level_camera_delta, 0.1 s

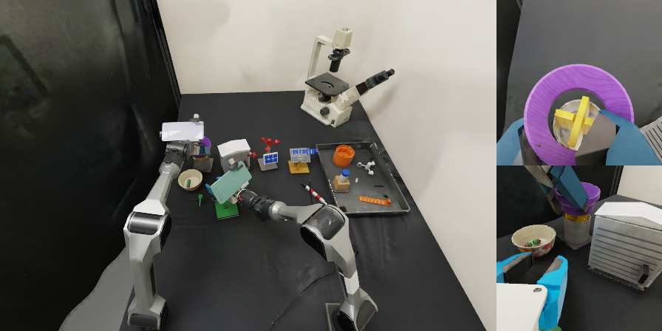R -153 795 591, -65 41 64, 70 2 71, 41. L -226 717 744, 1 63 78, 100 4 -5, 109. Camera 858, -1 75 66, 100 1 0

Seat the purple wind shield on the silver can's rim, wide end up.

R500500500500500500499 L501508500499501499490
